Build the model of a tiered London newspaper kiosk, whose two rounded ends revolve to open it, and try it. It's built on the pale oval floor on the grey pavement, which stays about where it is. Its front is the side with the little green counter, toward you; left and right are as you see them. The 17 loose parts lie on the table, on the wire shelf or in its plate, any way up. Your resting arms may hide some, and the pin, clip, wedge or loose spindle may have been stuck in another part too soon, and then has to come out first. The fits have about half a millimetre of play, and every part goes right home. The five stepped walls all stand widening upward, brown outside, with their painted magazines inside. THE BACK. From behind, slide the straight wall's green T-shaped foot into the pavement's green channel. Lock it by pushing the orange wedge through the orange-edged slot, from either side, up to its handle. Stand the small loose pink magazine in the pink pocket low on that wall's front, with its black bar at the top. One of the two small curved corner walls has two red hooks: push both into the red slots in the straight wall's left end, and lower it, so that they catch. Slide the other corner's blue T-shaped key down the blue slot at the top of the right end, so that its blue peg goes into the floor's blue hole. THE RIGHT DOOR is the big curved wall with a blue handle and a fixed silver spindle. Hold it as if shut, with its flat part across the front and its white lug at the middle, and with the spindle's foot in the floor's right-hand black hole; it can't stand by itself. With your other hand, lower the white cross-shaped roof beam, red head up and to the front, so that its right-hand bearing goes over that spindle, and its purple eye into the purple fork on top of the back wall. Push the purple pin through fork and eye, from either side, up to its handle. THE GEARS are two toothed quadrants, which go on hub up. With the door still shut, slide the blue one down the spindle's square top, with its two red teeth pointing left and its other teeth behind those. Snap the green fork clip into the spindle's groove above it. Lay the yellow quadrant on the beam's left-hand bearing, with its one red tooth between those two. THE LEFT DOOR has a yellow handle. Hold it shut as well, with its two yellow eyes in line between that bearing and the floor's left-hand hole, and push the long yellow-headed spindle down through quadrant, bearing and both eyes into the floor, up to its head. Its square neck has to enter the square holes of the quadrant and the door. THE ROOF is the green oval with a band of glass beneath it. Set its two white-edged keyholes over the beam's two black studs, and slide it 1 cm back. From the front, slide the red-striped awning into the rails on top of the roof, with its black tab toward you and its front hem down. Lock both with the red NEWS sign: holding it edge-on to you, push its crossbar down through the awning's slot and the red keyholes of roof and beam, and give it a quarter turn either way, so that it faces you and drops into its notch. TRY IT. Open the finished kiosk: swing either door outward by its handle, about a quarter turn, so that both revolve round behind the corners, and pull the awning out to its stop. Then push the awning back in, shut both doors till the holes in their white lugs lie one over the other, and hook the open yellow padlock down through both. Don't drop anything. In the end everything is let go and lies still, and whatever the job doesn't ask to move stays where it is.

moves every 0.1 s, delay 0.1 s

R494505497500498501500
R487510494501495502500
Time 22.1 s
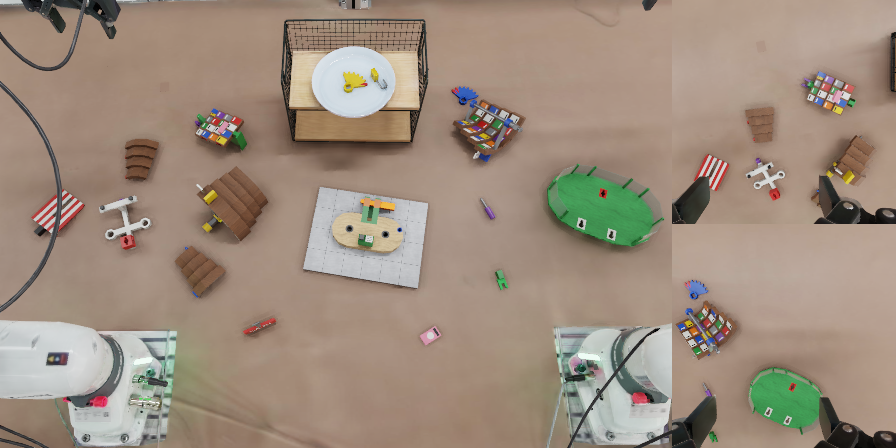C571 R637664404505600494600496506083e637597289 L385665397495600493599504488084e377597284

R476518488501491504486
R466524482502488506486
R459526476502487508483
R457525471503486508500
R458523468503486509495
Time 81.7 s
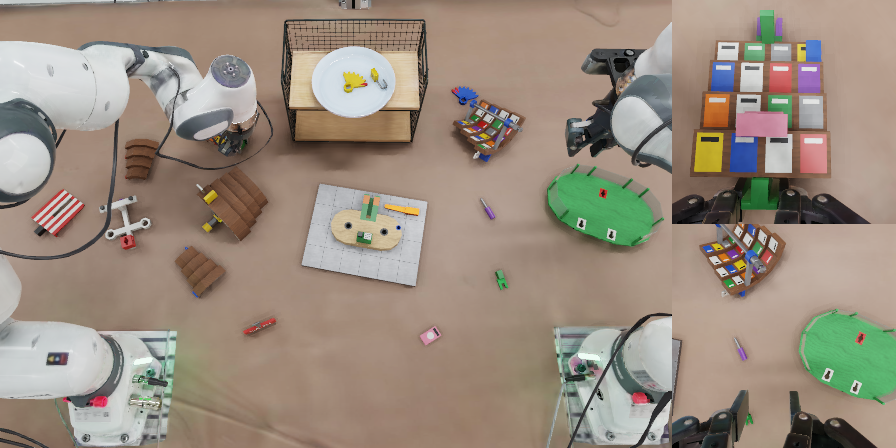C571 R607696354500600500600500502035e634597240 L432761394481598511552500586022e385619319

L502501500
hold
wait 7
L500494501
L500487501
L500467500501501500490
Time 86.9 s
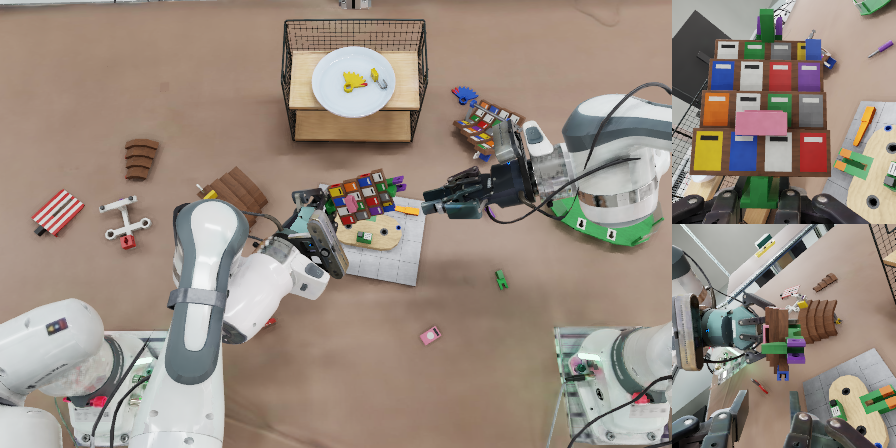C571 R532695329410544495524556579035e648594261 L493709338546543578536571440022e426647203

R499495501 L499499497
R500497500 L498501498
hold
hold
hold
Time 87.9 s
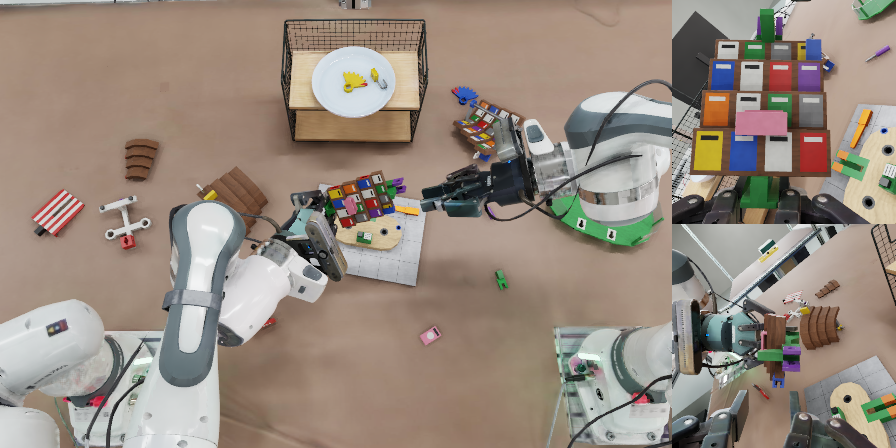C571 R532694330410542496523556580035e648594261 L492709337546543577536570439022e425646202

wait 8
R497502499
R494505499499501500500
R487510498499502501500
R482517498
R480522498499501500500
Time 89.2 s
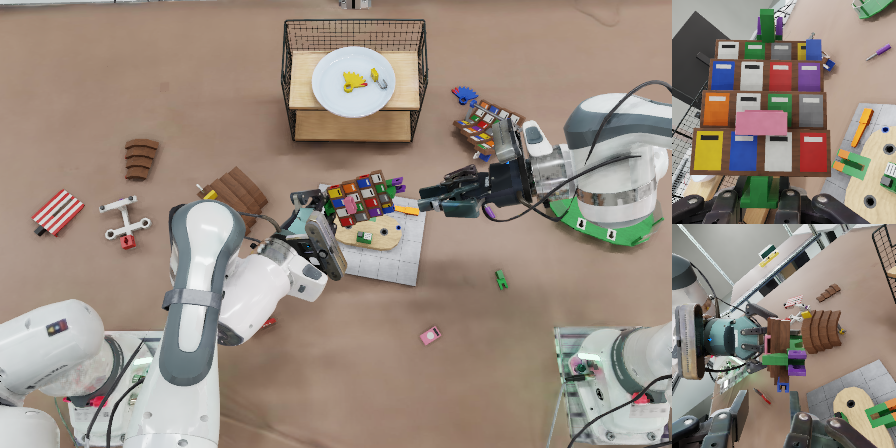C571 R529693329408540498523556579035e647594261 L492709338546543577536570439022e425646202

R478526498
R478525500
R477522502
R476519503
R476518504
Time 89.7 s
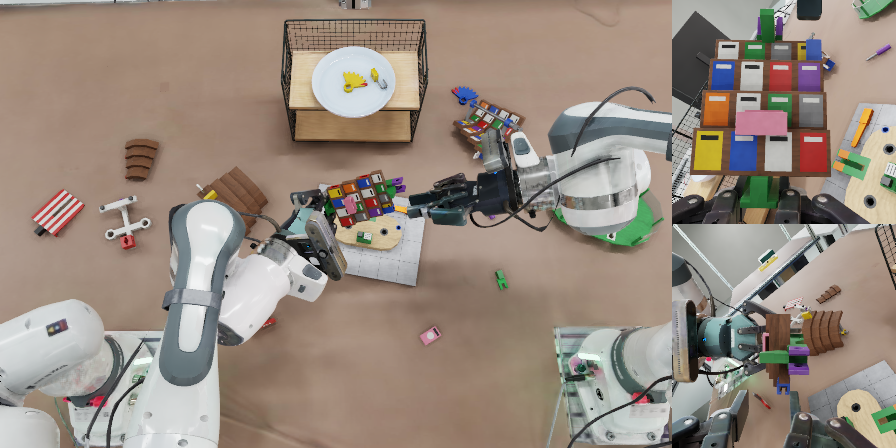C571 R525697328408539499523557579035e642594264 L492709338546543577536570439022e425646202

R476518503
R477518503
R478518503
R479518503
R482517503
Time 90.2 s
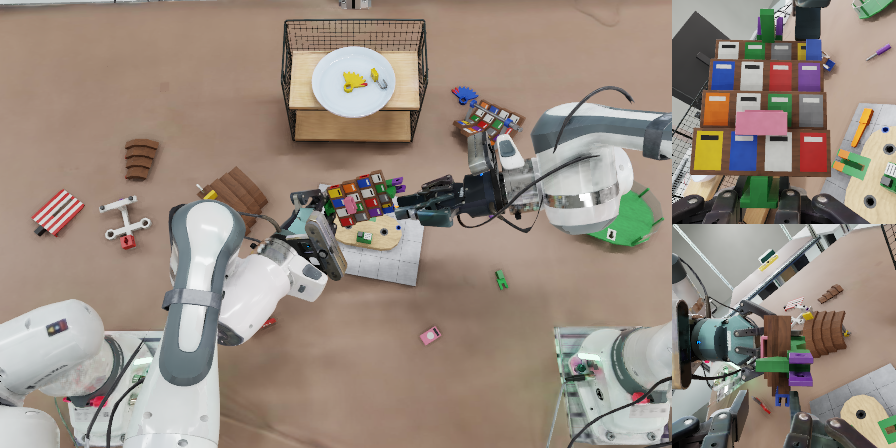C571 R520699328408539499523557579035e638594267 L492709338546543577536570439022e425646202

R484516503
R487514503
R489513503
R490513503
R491513502
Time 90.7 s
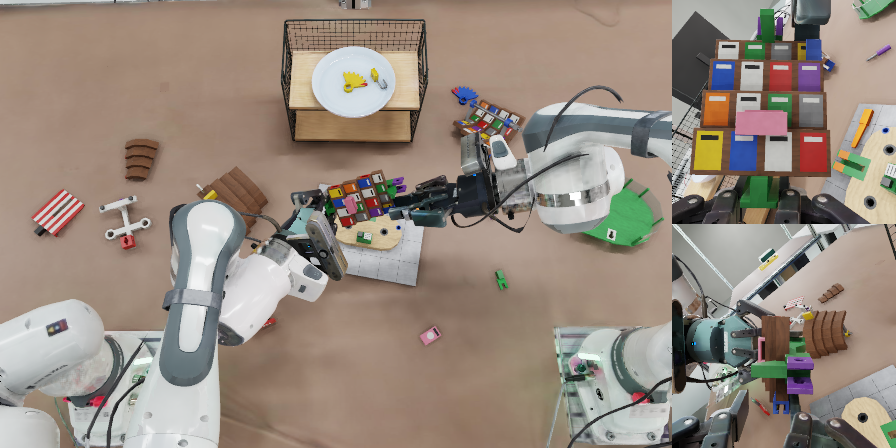C571 R518700328408539498523557579035e636594269 L492709338546543577536570439022e425646202

R491513502
R492512502
R495510503
R498507504
R501503504
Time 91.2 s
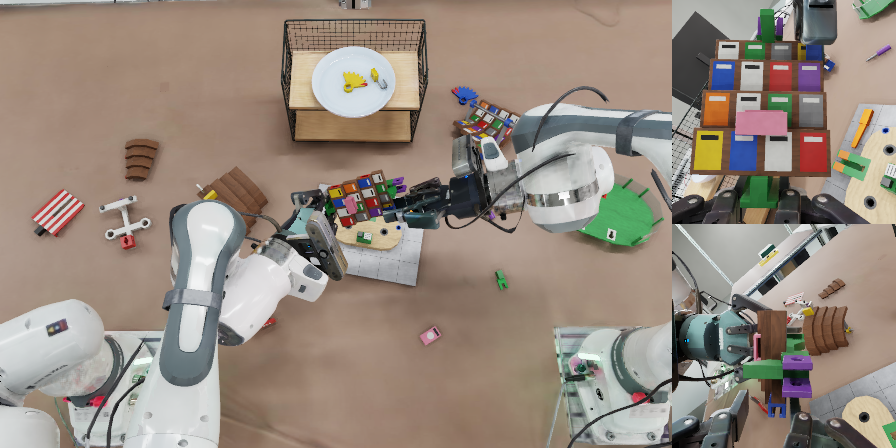C571 R516703328409540497523557579035e633594271 L492709338546543577536570439022e425646202

R502499502
R502497500
R502496498
R502496498
R502496498
R502496498
R502496498
R502496498
R502496498
R502497498
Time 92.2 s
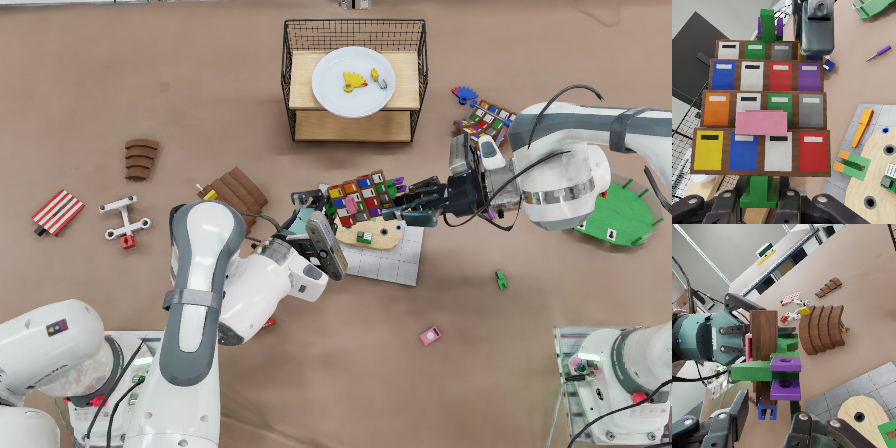C571 R515704329409541498523557579035e632594272 L492709338546543577536570439022e425646202

R502498498
R502500497
R502501497
R502502497
R502501498
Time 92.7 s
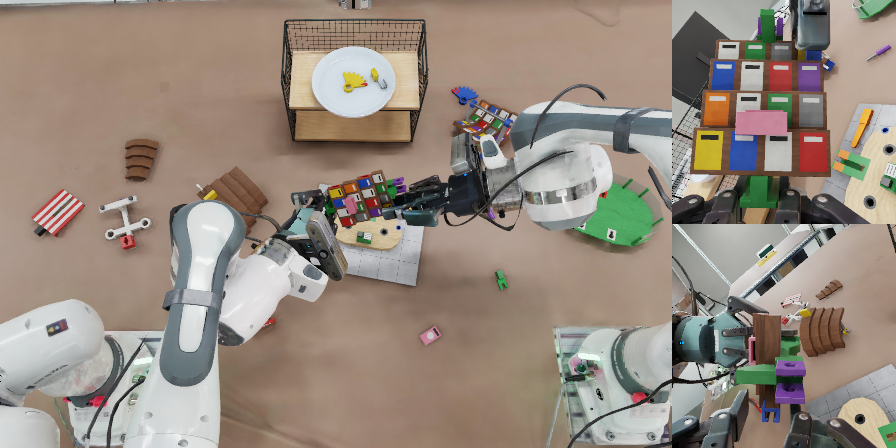C571 R516703329409541498523557579035e632594272 L492709338546543577536570439022e425646202

hold
hold
hold
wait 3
R499500500499500500464
R499500500499500500464
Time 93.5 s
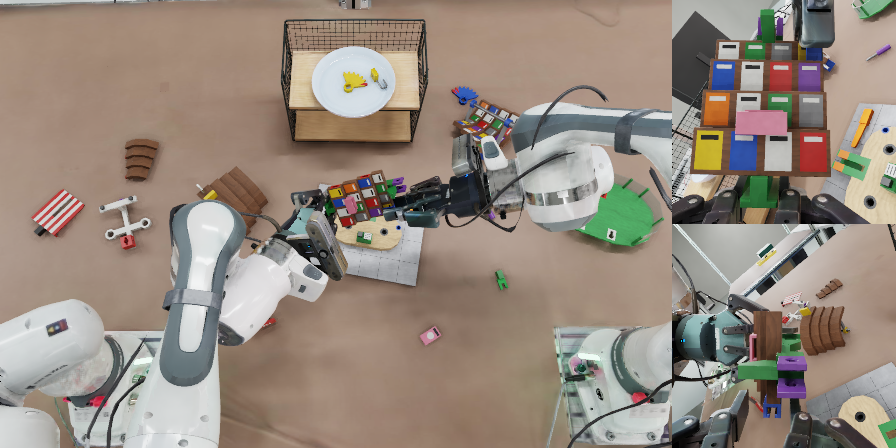C571 R516703328409541498523557579033e633594271 L492709338546543577536570439022e425646202

R499500500499500500466
R499500500500500500482
R499500500500500500485
R499500500500500500485
R499500500500500500485
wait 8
L500499500501500500522
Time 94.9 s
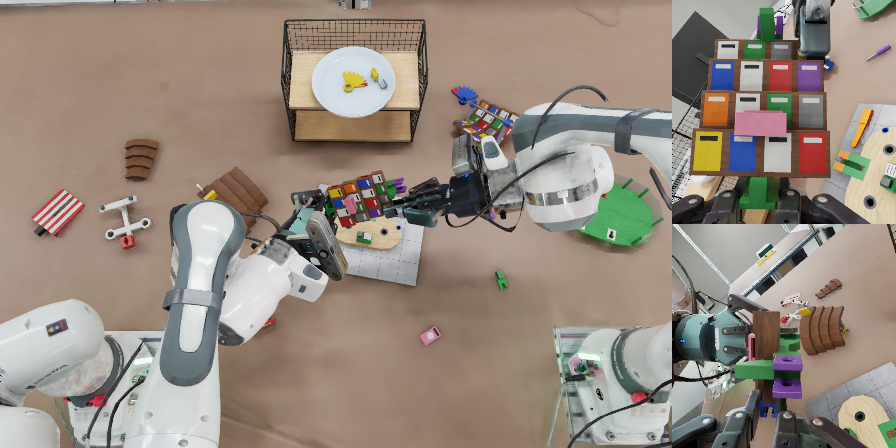C571 R516703328409541498524557579015e633594271 L492709338546543577536570439022e425646202

L500499500501500500522
L500499500501500500522
L500499500501500500515
R501500503
R502500504
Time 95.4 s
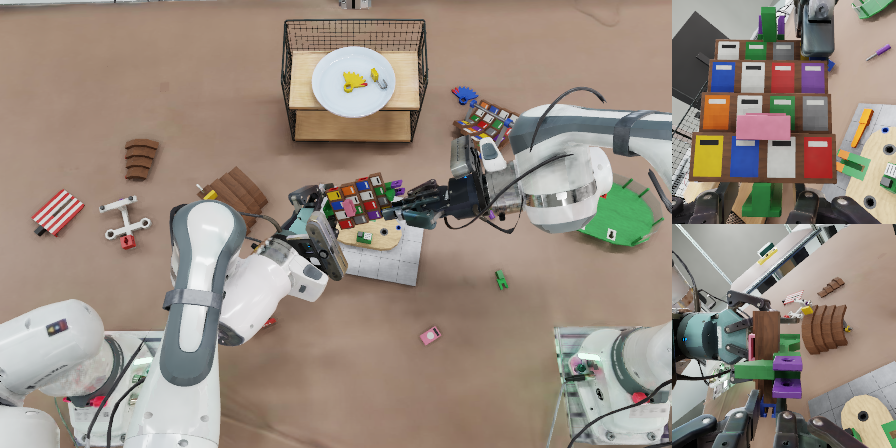C571 R515703327409541497523557579015e633594271 L492709338546543577536570439044e425646202

R502500504
R501500504
R501500503
R501500502
hold
hold
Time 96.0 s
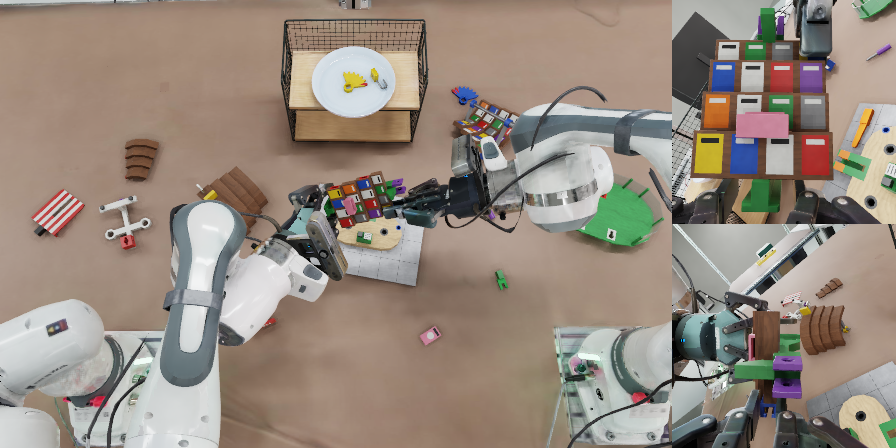C571 R516703328409541498524557579015e633594271 L492709338546543578536571439044e425646202

hold
hold
hold
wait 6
L498499497
L495497494
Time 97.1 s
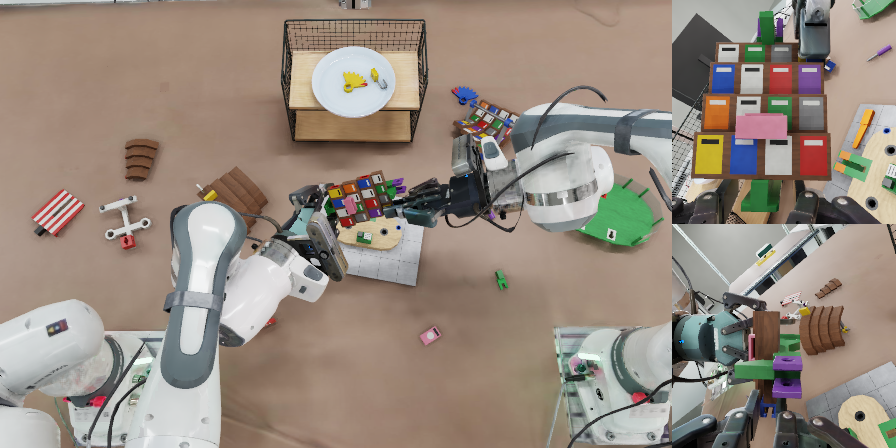C571 R516703328409541498524557579015e633594271 L493709338546543578536571440044e424647201

L490492485
L483487477
L475481467
L468480460
L468486462496500501500
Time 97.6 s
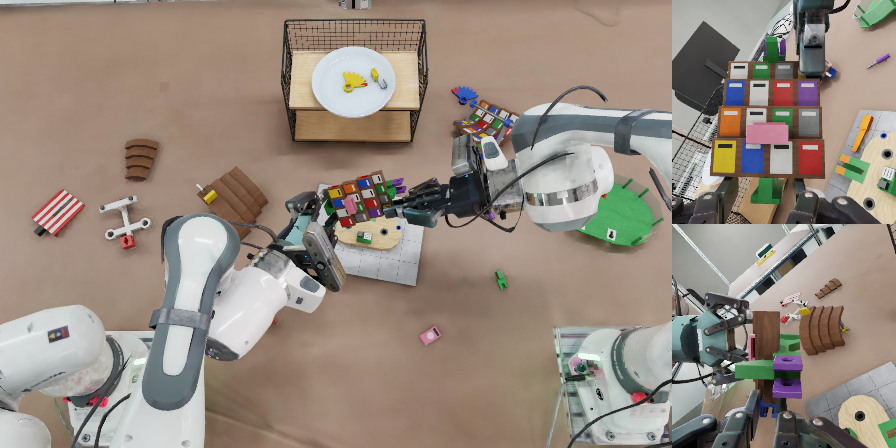C571 R516703328409541498524557579015e633594271 L491703332547539579537573442044e416645196

L473494466494500501500
L478506479493500503500
L484514491493500504500
L488517499493500504500
L491517503493499504500
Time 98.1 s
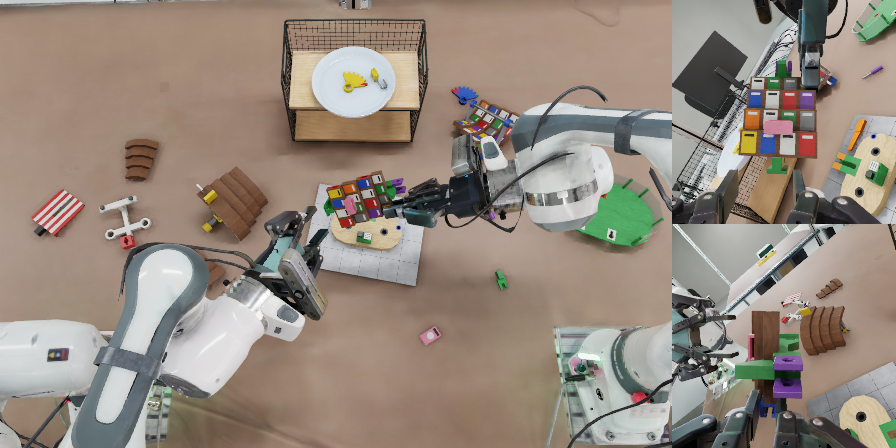C571 R516703328409541498523557579015e633594271 L485696322548537580539573443044e398641189

L493516503494500504500e503476514
L493515502494500504500
L494514502494500504500
L496511501495500503500
L499507500496500502500
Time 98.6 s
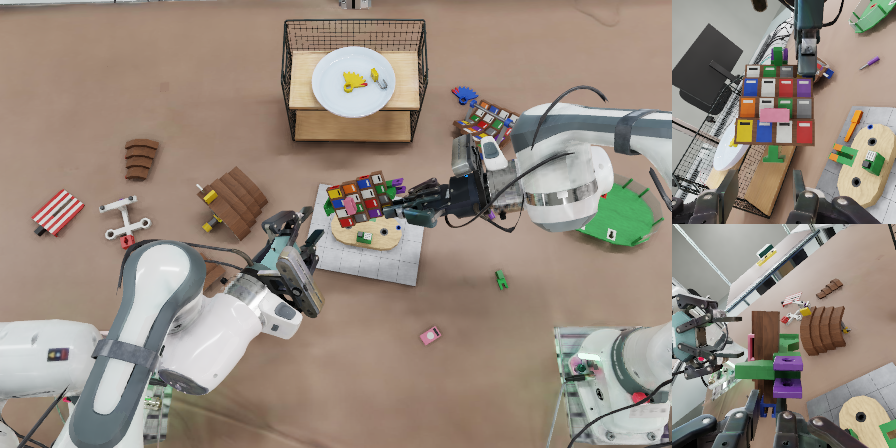C571 R516703328409541498523557579015e633594271 L483699322546541579537572441044e398638191

L501503499
hold
L502498499
L502497499
L502496499
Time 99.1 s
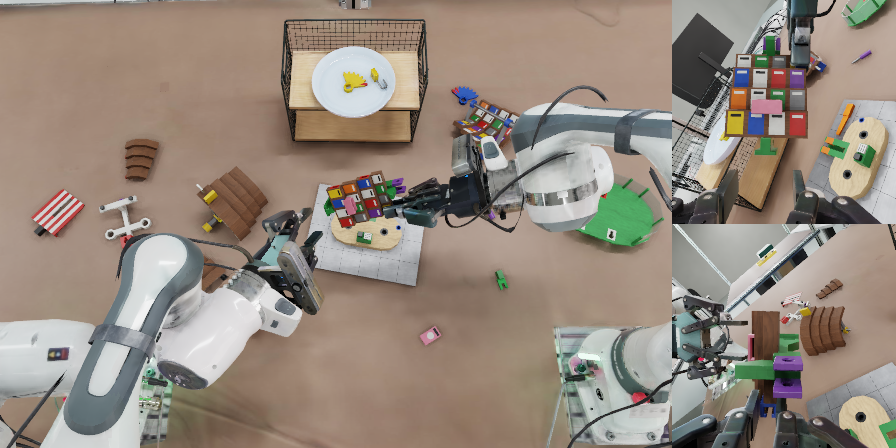C571 R516703328409541498523557579015e633594271 L483701322546544577536570438044e398633194

L501496499
L501496499
L501496499e501510494
L501496499e501510494
L501497500
L500496501
L499497501
L499498502
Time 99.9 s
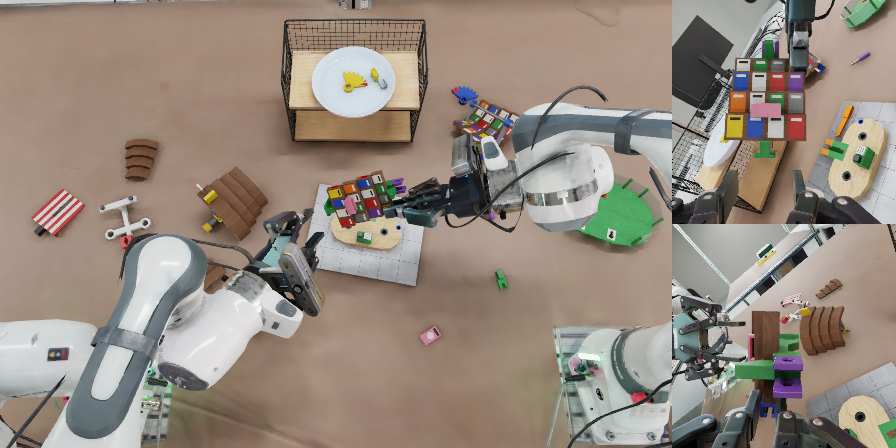C571 R516703328409541498524557579015e633594271 L484701322546544577536570438044e398634193

hold
hold
hold
hold
L501502500
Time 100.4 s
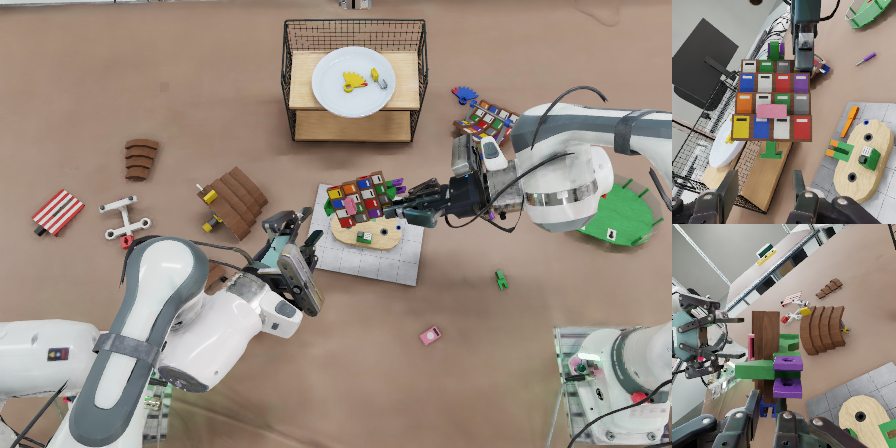C571 R516703328409541498523557579015e633594271 L483700322546542578536571440044e394635192

L501502500
R501504508501499495490 L502493488501502506500
R502509514503498490490 L504484476503505512500
R504515526506496481490 L508469454506509522509
R502519535508494475490 L511463434507513532509
R499521542509493471490 L514471423506517543514e392405588
R496524545509492470490 L516485420504520552505e422411602
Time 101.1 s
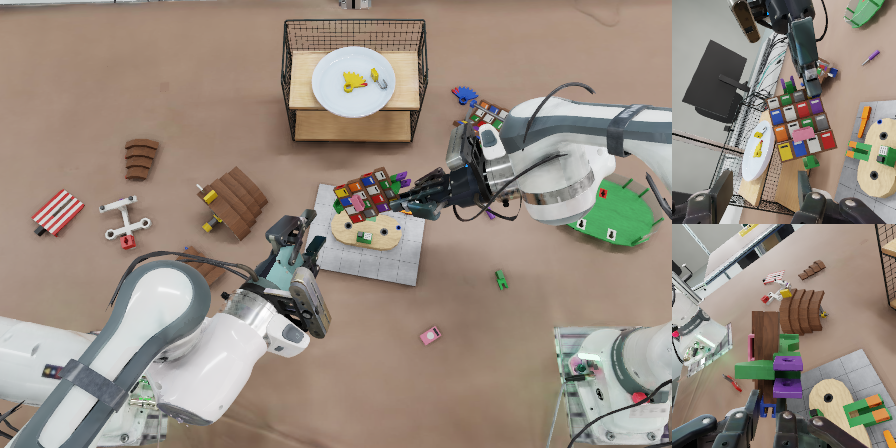C571 R521708336420561498531543585015e630594273 L487680310543537582516587453053e375624198

R495528546508492469490 L521506436503522559509
R496531547507492469490 L527518454504523561505
R498532548507492469490 L531527478504524561510
R500531550506492469490 L533532492503525560505
R502530553506491469490 L533540508502527560505
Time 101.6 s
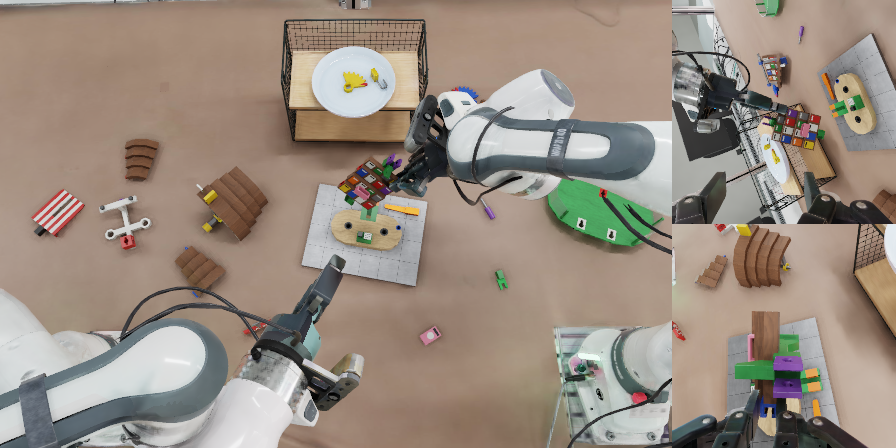C571 R522716348448585498531521593015e622597279 L493673293535550580453583469065e360605221

R503529553504491469490 L534546519502529559500
R504529553503490469490 L529568527500526553500
R504530552502490469490 L525587531498523546500
R500531538502492474490 L519604529496519538500
R496532524502494478490 L514612523494516532500
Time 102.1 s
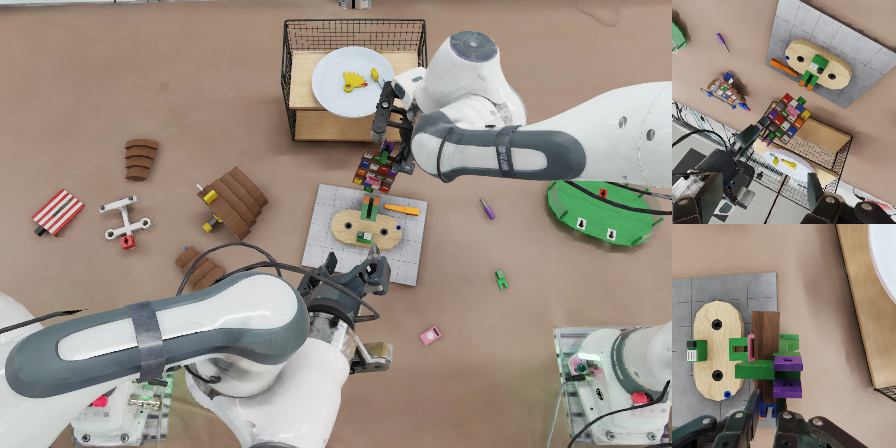C571 R525727365487599499520504598015e608604290 L502688307523560577407537498067e382596245

R495526512502497485490 L512613518494514527500
R496519504502500490490 L511611514493513524500
R500509505502501494490 L510610513493511522500
R504502507501502495490 L509610513493510521500
R505499508501502496490 L508597508494508518500
